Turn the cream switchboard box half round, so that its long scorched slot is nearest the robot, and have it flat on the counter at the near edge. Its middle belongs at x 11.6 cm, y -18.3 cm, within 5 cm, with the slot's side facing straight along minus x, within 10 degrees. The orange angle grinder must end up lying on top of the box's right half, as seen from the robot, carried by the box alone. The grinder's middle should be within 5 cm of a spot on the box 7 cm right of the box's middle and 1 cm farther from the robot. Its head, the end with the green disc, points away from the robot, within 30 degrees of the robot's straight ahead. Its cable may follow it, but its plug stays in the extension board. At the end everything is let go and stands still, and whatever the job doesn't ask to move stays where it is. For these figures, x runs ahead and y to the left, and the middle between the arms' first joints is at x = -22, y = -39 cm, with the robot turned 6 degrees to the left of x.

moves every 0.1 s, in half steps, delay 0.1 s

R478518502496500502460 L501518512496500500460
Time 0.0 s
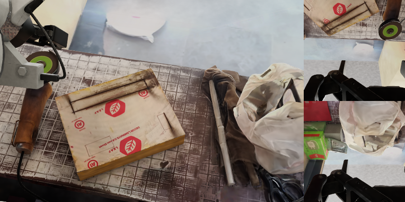C556 R591641355506588547401499515088e553597209 L446640379508587549401501514087e436598227

R456536501494500502460 L500536526492500501460
R424562502488500505460 L499560542488500503460
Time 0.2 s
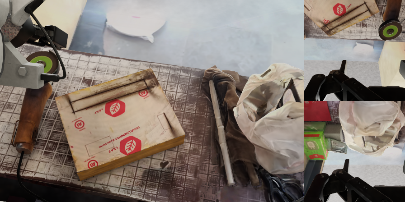C556 R590642355506588546401499515080e553597209 L446640379508587548401501514080e436597228

R400580503486502507460 L500576558484500503460
R382594505484502507460 L499594574482500503460
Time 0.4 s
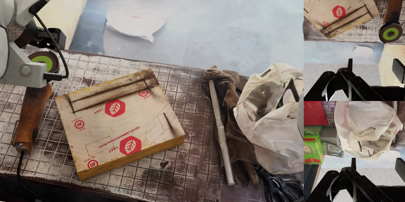C556 R585646355505590543401498515060e554597210 L446645381507589546401501514062e436594231

R374604505483502509460 L500604584478500504460
R370608508483502509460 L501612592476500504460
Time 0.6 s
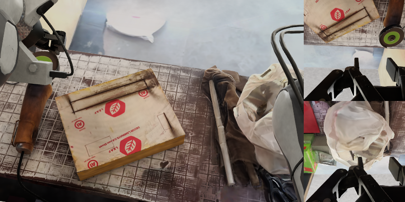C556 R576653355503592539401497514041e555596210 L446652385506591542401501513044e437588238

R368610510483504509463 L501612598474502504460
R367612512481504509473 L502612604474502504470
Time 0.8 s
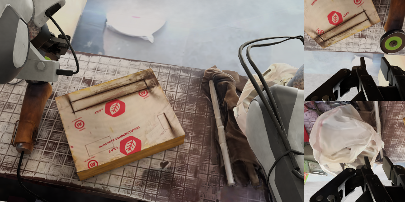C556 R566661355501594534401496514022e557593212 L446661390506593537401501512026e438581248

R367614512481504509483 L502612608474502504478
R365614514481502509492 L502612610474502504488
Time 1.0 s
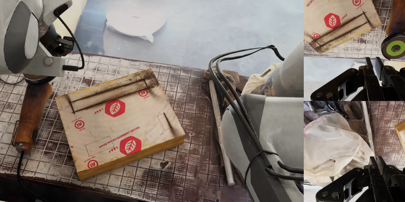C556 R556670355499595530401494515004e559589217 L446669395505595530401501512008e438575260

R365616514479502510500 L502614610474502504500
R363616514479502510500 L504614610476502504500
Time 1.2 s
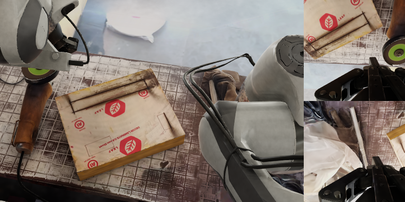C556 R546678355497597525401493515000e560584224 L445678401503597524401500512000e440572274

R361618516479504512500 L504614610476502504500
R361612520479504512500 L504610602478502502500
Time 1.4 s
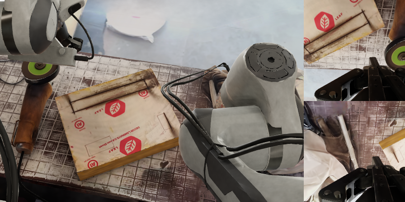C556 R537687355495598521402492515000e560579233 L445686407502598518401500512000e442570288

R361610524477504512500 L503606594478502502500
R372602528479504512500 L502600576482502501500
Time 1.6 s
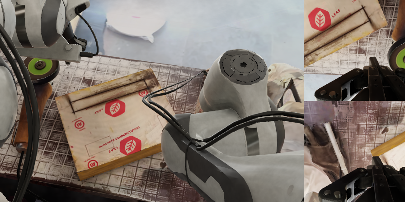C556 R530693355494598517402491516000e560575241 L446693411502599513401500512000e444571299

R380596529479504512500 L503594562482502501500
R394584528483504509500 L503582546486504501500
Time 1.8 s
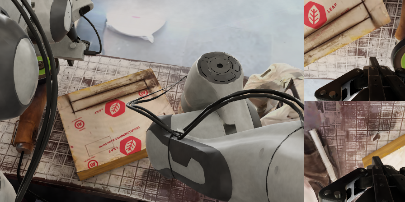C556 R520702356492599511402490516000e557571257 L445703417501600506401500511000e446574312

R404576527485504509500 L505572534486504501500
R432550523490504507500 L506544526492504501500
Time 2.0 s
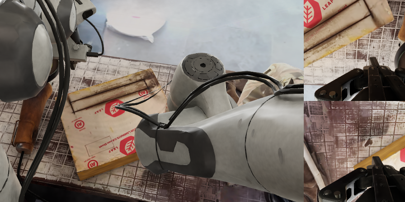C556 R513708357490599507402489517000e555571268 L445710419500600502401500511000e448577320

R457528519494502504500 L505520520
R479510518 L507502516
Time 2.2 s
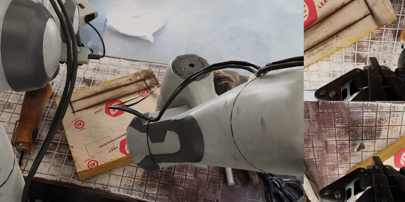C556 R508713358488599504402487518000e554571276 L445714420499600500401499512000e449579324

R489498515 L507492514
R495494512 L507490512
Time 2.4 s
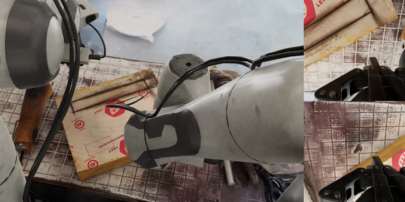C556 R507714358487599502403487518000e554571279 L445715420499600499401499512000e449579325

R497494510 L507490510
R499496508 L506492506
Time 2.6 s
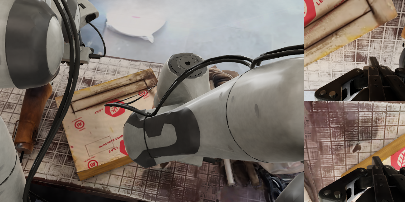C556 R506714359487599503403487518000e554571280 L445715421499600500401499512000e449579325

R500498506 L504496502
hold
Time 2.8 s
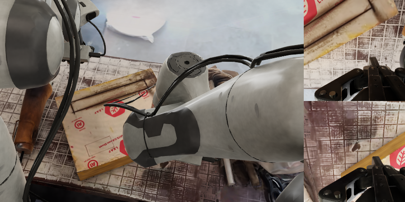C556 R506713359487599503403487519000e554571280 L446714422500600500401500513000e449579325

hold
hold
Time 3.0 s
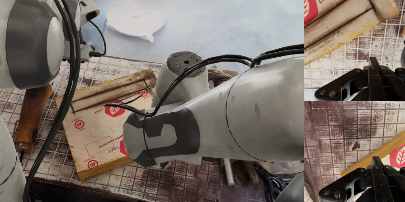C556 R506713360487599503403487519000e554571280 L446714422500600500401500513000e449579325

hold
hold
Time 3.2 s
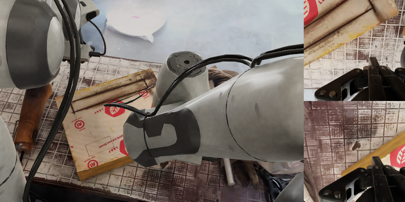C556 R506713360487599504403487519000e554571280 L446714422500600500401500513000e449579325

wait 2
R493522492 L493522492
R487542485 L487542487
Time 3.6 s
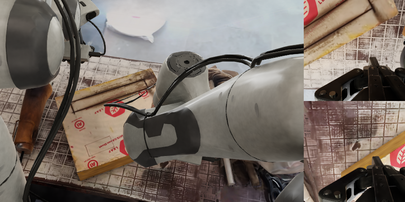C556 R506713360487599504403487519000e554571280 L446714422500600500401500513000e449579325

R489572483 L489570487
R495592484 L491592491
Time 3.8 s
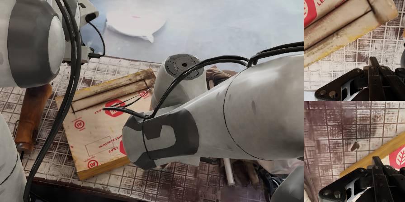C556 R505715359487599504403487519000e553572282 L445716421500600499401500513000e449580327

R498592496 L497592488
R496584506 L503584484
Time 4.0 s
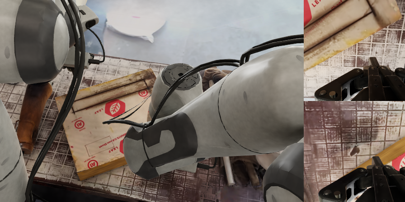C556 R504721358488599505403487518000e553573288 L445722420500600498401500513000e450582330

R496558522 L510556475
R491536535 L514532469
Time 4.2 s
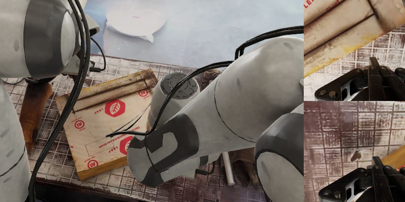C556 R504727358487599504403487518000e552575295 L444729419500600497401500513000e451584333

R501518536 L509508463
R510508531 L505494460
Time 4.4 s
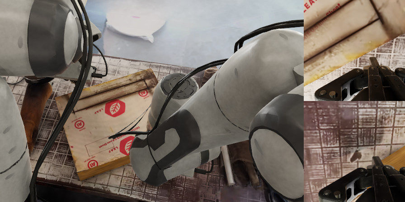C556 R503730361487599504403487519000e552577300 L445732417499600497401500513000e451585334

R534504530500500502500 L498488446506498498500
R554504530 L495482432506498498500
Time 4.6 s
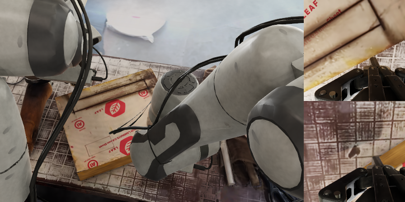C556 R504730363487599504403486520000e553578302 L445732415499600497401500513000e451585334

R570504545500498504500 L491480410506498498500
R576504555 L488480393
